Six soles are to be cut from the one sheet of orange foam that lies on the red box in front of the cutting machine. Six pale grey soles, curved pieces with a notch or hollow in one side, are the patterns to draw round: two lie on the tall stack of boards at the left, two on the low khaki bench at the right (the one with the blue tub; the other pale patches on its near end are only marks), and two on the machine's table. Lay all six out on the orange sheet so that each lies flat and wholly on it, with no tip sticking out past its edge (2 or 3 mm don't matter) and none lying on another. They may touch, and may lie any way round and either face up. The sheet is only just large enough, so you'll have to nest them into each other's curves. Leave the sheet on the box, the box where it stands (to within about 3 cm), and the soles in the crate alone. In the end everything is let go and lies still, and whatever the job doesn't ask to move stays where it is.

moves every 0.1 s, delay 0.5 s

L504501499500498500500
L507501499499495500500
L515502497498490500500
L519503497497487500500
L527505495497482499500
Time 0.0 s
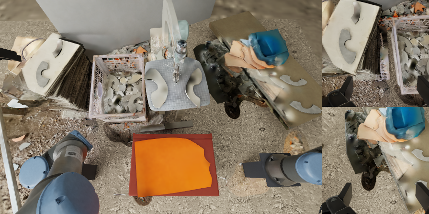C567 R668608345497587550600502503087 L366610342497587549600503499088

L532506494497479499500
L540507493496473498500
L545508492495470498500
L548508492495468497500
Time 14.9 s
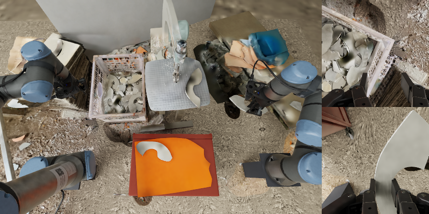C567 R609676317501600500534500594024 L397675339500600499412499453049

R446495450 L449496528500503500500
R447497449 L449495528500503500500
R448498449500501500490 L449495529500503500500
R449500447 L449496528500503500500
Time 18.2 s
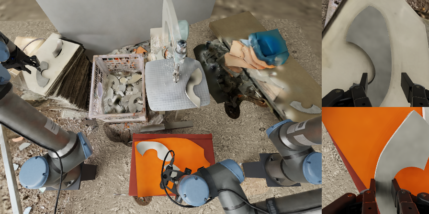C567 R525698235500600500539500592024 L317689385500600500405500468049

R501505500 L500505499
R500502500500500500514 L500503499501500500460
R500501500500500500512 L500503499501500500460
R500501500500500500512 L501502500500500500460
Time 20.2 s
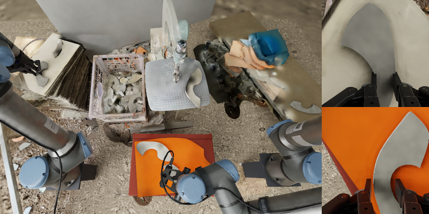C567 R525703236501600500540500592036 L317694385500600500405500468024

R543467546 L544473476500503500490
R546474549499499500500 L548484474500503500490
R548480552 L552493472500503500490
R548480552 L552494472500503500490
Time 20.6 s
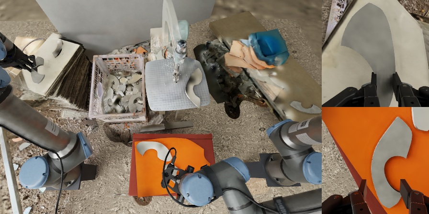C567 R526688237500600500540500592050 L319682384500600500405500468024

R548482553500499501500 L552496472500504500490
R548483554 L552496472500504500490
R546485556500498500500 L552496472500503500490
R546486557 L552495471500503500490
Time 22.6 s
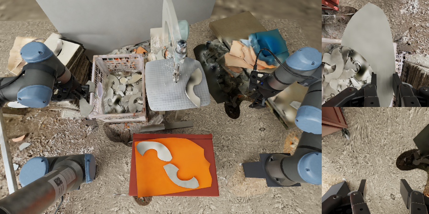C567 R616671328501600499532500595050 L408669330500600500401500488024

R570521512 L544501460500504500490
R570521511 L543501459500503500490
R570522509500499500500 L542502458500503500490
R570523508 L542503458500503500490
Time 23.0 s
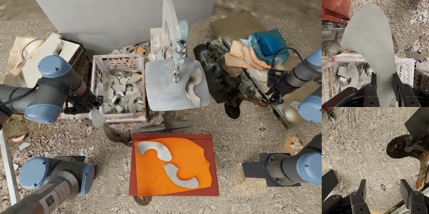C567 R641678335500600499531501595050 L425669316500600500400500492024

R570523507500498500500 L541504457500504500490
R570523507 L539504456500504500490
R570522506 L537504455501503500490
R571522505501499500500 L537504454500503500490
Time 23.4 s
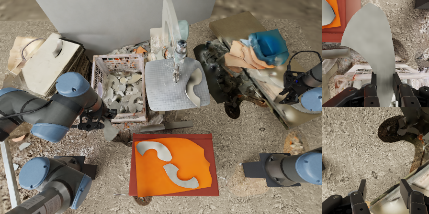C567 R667686339500600499530501595050 L441670301500600500400500497024

R571522505 L535505453500503500490
R571523505500498500500 L533505452500504500490
R570523505 L531507450501503500490
R570523504 L529507449500503500490
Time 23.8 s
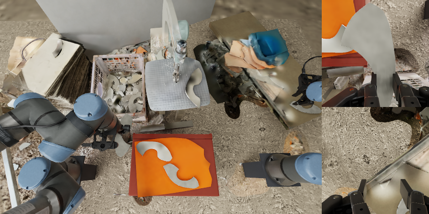C567 R693695341500600499528501596050 L456671285500600500400500502024

R565529504501499500500 L524518455500503500490
R559535504 L520527461
R542542503 L513537475
R529543503 L507538485500501500490
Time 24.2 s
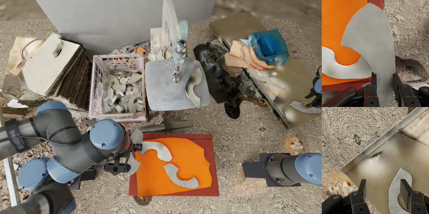C567 R719703342500600499526501596050 L468673267500600500400500506024

R514539501 L502534495
R509533501 L501528497
R503523500 L501519499
R502517500 L500514499
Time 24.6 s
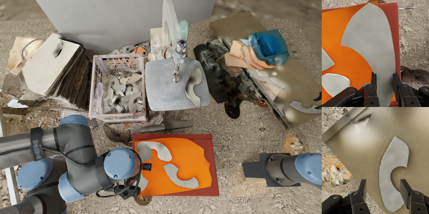C567 R741715343500600500525500597050 L476681251500600500400500509024

R500508500 L500506500
R500503500 L500503500
hold
hold
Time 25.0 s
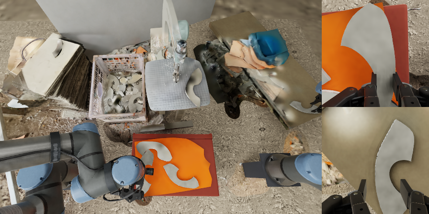C567 R747728343500600500525500597050 L478692249500600500400500510024

hold
hold
R500502501 L501503499
R500505502 L501507499
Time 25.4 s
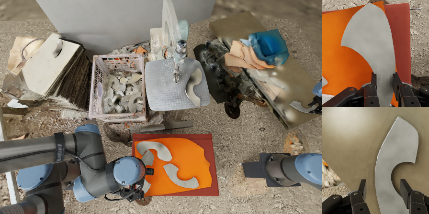C567 R747732343500600500525500597050 L478695248500600500400500510024

R499509503 L501512498
R499512503 L501515498500499499490
R499513502 L501517498
R500514501 L500517498
R500512501 L500514499
R499510501 L500512499
R499506501 L500507500
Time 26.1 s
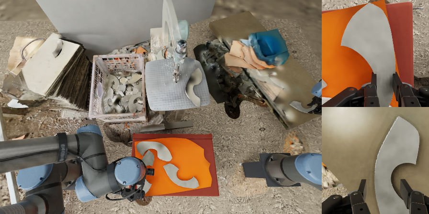C567 R747734343500600500525500597050 L478698248500600500400500510024

R500504501 L499505500
R500502500500500500460 L499502500500500500514
R500502500500500500460 L500501500500500501513
R500501500500500500460 L500501500500500501513
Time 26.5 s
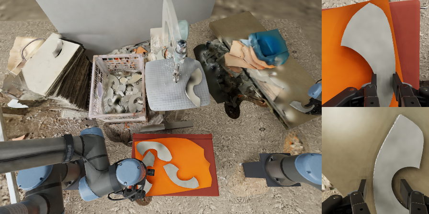C567 R747738344500600500525500597050 L478703248501600500400501509024

R500501500500500500468 L499501500500500501510
R500501500500500500477
R500501500500500500477
R500501500500500500477
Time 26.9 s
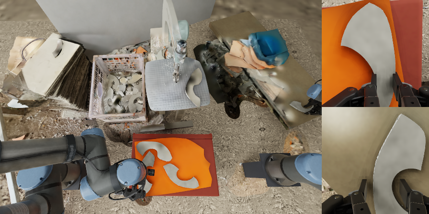C567 R747739344500600500525500597040 L478705248501600500400501509025

hold
hold
hold
hold
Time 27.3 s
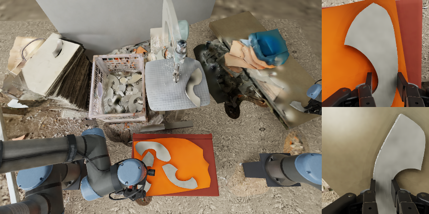C567 R747739344500600500525500597023 L478705248500600500400500509037

hold
hold
hold
hold
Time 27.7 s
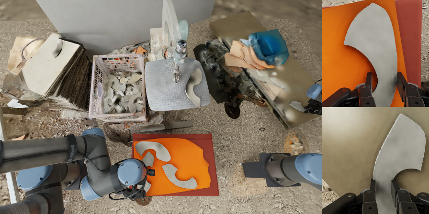C567 R747740344500600500525500597023 L478705248500600500400500509037

R500495500 L501494500
R500490500 L501489500
R500479500 L500478500
R500471501 L499472500
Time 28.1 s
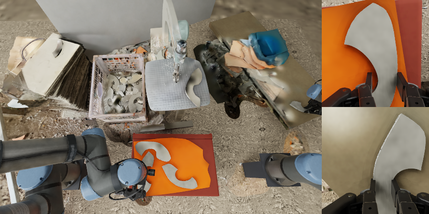C567 R747740344500600500525500597023 L478705248500600500400500509037

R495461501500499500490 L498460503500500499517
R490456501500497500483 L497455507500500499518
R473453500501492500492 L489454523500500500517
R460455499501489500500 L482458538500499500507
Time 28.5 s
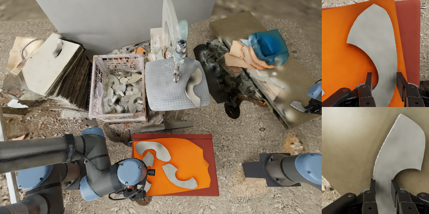C567 R747738344500600499525501597023 L478703248500600500400500509037

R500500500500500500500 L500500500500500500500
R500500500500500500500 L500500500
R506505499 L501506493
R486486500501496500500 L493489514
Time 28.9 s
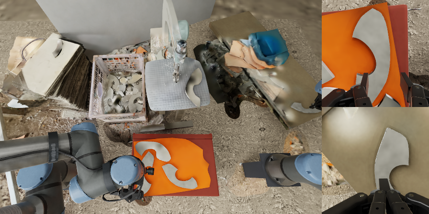C567 R744724343500600499523501597000 L477688250500600500400500509051

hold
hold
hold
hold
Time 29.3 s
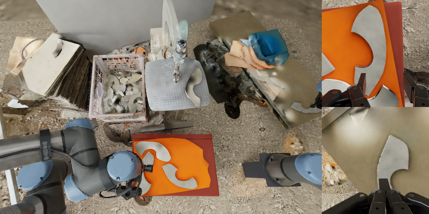C567 R740720343499600499519501598000 L475684253500600500400500509054

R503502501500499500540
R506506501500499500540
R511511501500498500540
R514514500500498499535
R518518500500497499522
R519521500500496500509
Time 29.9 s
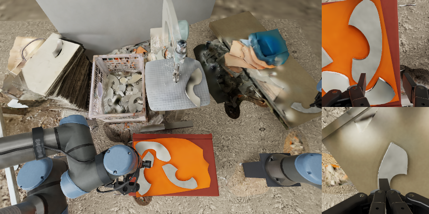C567 R738719343499600500517501599001 L475682255500600500400500509054

R517525501501496500500
R513528501
R508527500
R505524499
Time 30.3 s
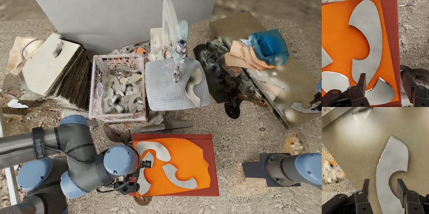C567 R742723343500600500515500599045 L475682255500600500400500509054

R502518500
R501515500
R500509500
R500506500
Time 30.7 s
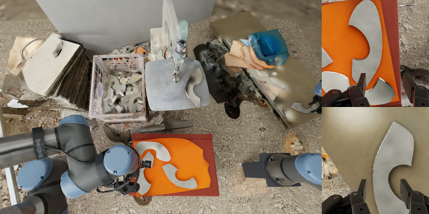C567 R748732344500600501511499599050 L475682255500600500400500509054

R500502500500499500460
R500502500500499500460
R500501500500500500460
R500501500500500500468
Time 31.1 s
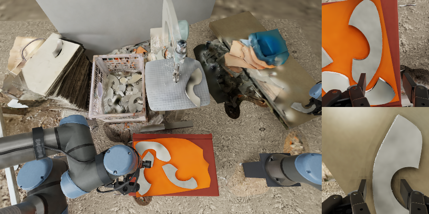C567 R749738344500600501511499599050 L475682255500600500400500509054

R500500499499500500477
R500500499499500500477
R499500499500500500477
hold
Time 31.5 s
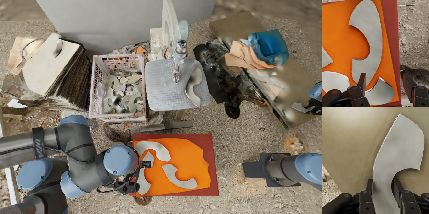C567 R749739344500600501510499599027 L475682255500600500400500509054

hold
hold
hold
R500494500 L498499504
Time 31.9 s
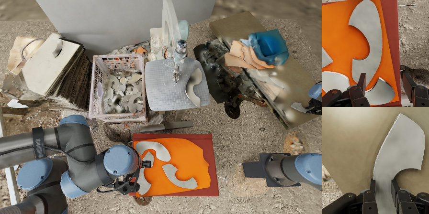C567 R749739344500600500510500599023 L475682255500600500400500509054

R500489500 L496499509
R500478501 L491497518
R500471501 L488496524
R494460501500499500490 L482494534
R488455501500497500490 L479493539
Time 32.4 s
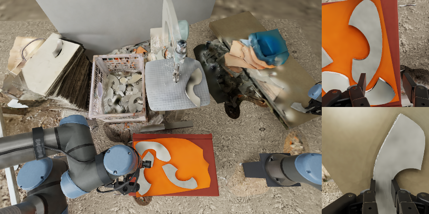C567 R749739343500600500510499599023 L475683255500600500400500509054

R469454500500492500490 L472492547500499500500
R455457498500488500490 L468492552
R439466497500485500490 L464493556
R435473497501484500490 L463493556
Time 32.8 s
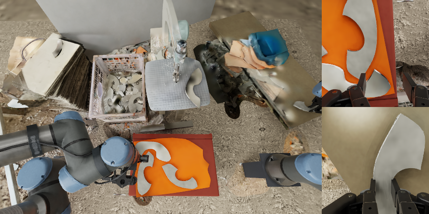C567 R748731343500600500510500600023 L472682262500600500400500509054

R431480497501483500490 L461494556
R431480497501482500490 L460494556
R431480496500482499490 L459494555
R431479496500482499490 L459493555500499500500
